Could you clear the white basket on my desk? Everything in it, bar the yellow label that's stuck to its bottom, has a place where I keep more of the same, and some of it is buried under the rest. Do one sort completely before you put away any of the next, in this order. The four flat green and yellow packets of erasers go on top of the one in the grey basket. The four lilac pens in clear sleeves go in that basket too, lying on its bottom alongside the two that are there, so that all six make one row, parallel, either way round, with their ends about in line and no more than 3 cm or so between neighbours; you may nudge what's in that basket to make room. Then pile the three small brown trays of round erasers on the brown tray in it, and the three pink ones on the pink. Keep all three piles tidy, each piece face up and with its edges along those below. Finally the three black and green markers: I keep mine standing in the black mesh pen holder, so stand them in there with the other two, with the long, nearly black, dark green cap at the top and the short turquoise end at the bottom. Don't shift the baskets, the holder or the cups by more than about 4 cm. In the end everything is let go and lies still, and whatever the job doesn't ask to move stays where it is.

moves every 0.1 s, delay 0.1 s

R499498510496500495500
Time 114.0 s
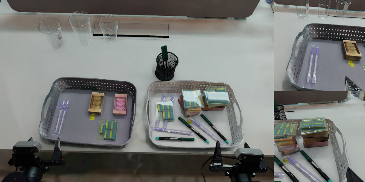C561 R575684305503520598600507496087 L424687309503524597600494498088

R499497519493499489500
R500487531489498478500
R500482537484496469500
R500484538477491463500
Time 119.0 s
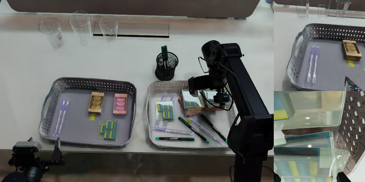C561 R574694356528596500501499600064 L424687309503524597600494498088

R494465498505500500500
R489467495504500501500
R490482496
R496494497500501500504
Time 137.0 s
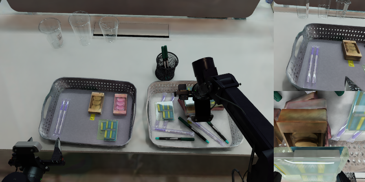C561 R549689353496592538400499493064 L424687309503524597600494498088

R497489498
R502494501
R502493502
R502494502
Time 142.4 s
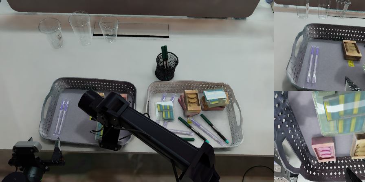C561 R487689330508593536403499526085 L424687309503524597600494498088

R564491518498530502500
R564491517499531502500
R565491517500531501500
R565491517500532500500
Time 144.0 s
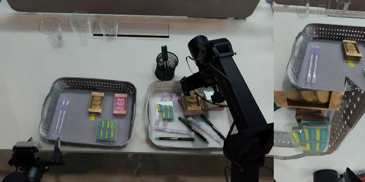C561 R567679354539592511483495598085 L424687309503524597600494498088

hold
R508509501
R514519503498499499500
R518529505498500499500
R518534506499501499500
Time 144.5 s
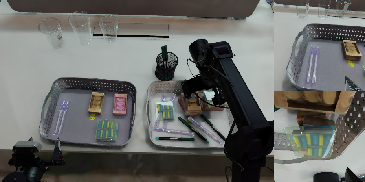C561 R569685354539592508482499598085 L424687309503524597600494498088

R511529505
R504521505
R501513503
R501509502
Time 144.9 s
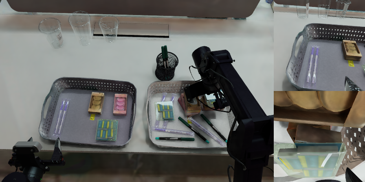C561 R573695355540591507483500599085 L424687309503524597600494498088

R501504501
hold
R501500501500499499494
R501499501500499499494
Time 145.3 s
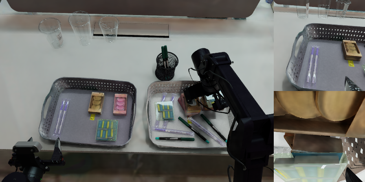C561 R573697355540591507483500599084 L424687309503524597600494498088

R501499501500500499487
R501499500500500500487
R500500500500500500487
R500500500500500500487
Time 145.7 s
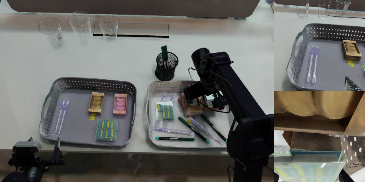C561 R573697356540591508483499599068 L424687309503524597600494498088

R500500499500500500487
R500500499500500500487
R500500500500500500494
R500500500500500500494
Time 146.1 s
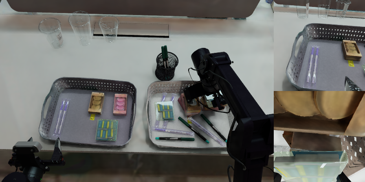C561 R573697356540591508483499598064 L424687309503524597600494498088

R500486499500500500494
R500471500500500500504
R494466498
R489470495
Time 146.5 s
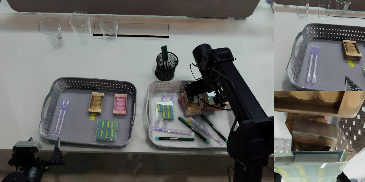C561 R573690356540591509483498598064 L424687309503524597600494498088

R491485494
R496495496
hold
hold
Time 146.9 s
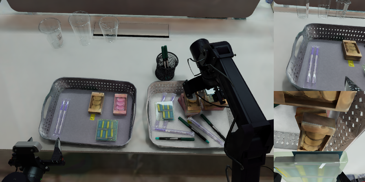C561 R570684355540591508481500598064 L424687309503524597600494498088

hold
hold
R488501497500498501500
R475502493499496501500
R454503488499489503500
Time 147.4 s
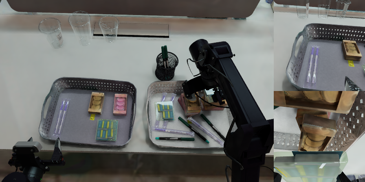C561 R568685354540591508481500598064 L424687309503524597600494498088

R440502484499484504500
R433502482499479505500
R432502483499475505500
R434502483499472504500
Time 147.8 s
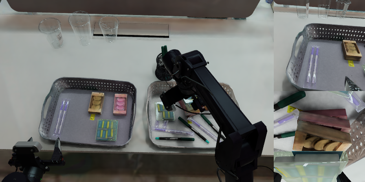C561 R546687347535593513460502592064 L424687309503524597600494498088

R435502483500470504500
R436502483501469504500
R435502484501468503500
R435502484502468502500
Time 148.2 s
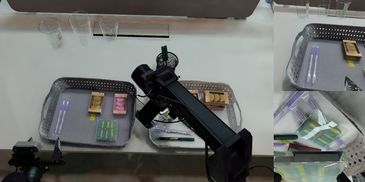C561 R521688339524594523429501570064 L424687309503524597600494498088

R434503484503468501500
R433504484503469500500
R432504484504470500500
R433506484504473499500
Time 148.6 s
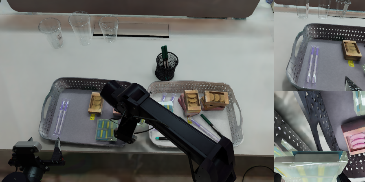C561 R496690332511594533407499537064 L424687309503524597600494498088

R433507484505475498500
R447516487504481498500
R462524489503486498500
R481525497503493499500
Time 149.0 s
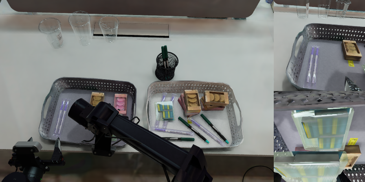C561 R473696324503592538400499508064 L424687309503524597600494498088

R492522503503497500500
R497515504
R497509504
R498503503
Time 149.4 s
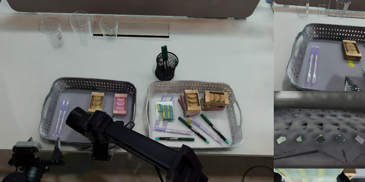C561 R471704324502592539400500504064 L424687309503524597600494498088

R498500503
R499499502501500500514
R499499502501500500512
R499499501501500500507
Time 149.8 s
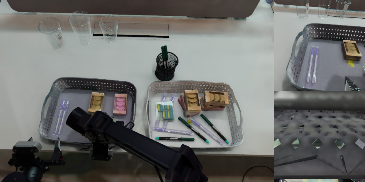C561 R471705324502592540400500504071 L424687309503524597600494498088

hold
hold
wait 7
R500488500
R500476500
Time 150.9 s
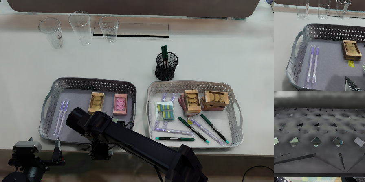C561 R470704325502591540400500504075 L424687309503524597600494498088

R509464502498506504513
R519461503495512507512
R535468507492521513507
R547474512491527517500
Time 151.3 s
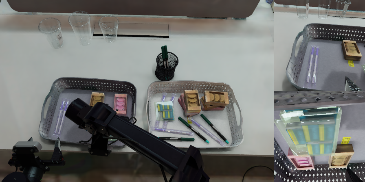C561 R474692326499593538401494513086 L424687309503524597600494498088

R549487514489531519500
R546495514488533520500
R544498512486534519500
R543497511485535519500
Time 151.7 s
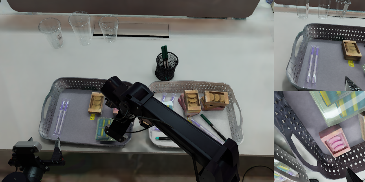C561 R494687333493596527418479553086 L424687309503524597600494498088

R543497511484535518500
R543498510483535517500
R545500510482535514500
R547501509481534512500
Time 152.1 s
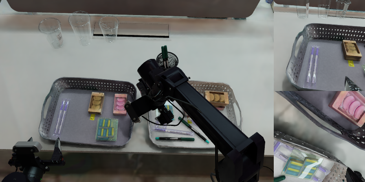C561 R512687339483598514454480587086 L424687309503524597600494498088

R544507508483530510500
R541513508485526509500
R528517504488517507500
R518517501491511505500
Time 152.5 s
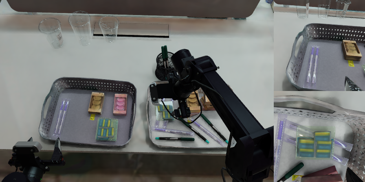C561 R530690344477597504491494599086 L424687309503524597600494498088

R505510498495505504500
R499503498497502503500
R496500499499501503500
R497500498
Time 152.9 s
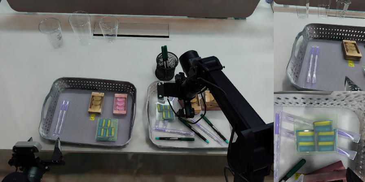C561 R534694345475597501498498600086 L424687309503524597600494498088

R497500498
R497499497
R498498498
hold
